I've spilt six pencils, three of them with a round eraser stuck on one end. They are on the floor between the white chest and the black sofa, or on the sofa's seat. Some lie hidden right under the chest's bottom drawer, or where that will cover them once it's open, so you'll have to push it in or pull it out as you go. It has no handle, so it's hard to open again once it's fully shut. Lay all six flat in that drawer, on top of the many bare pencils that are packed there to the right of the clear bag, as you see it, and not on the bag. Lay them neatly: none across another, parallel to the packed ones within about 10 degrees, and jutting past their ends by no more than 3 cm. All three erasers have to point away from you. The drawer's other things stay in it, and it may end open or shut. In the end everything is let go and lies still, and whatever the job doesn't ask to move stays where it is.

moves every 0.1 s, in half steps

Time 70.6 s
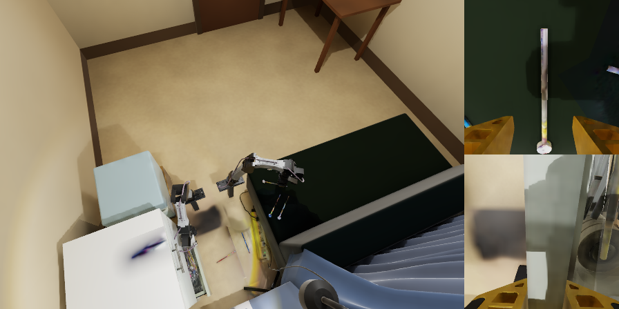C562 R435934317502600502408502462019 L594889402498600501480501402042

R477500489
R477500489
R477500489
R477500489
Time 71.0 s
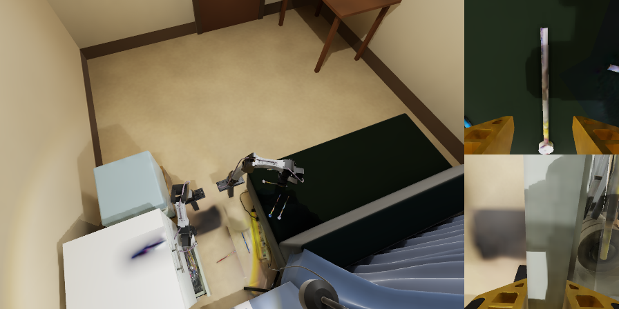C562 R435934317502600502408502462019 L593889402498600501479501402042

R477500489
R477500489 L484510502
R477500489 L468522505
R477500489 L456530508
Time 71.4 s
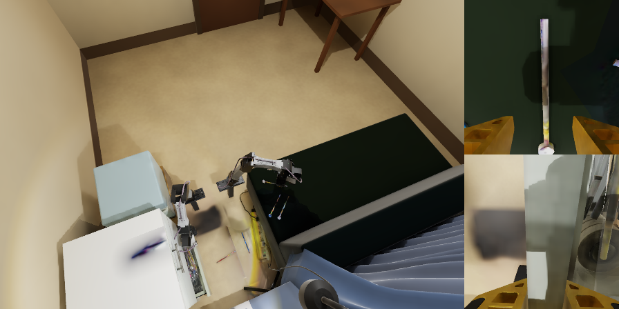C562 R435934317502600502408502462019 L590892403499600501479501402042

R477500489 L453532509
R477500489 L456538508
R477500489 L460538508
R477500489 L473528504
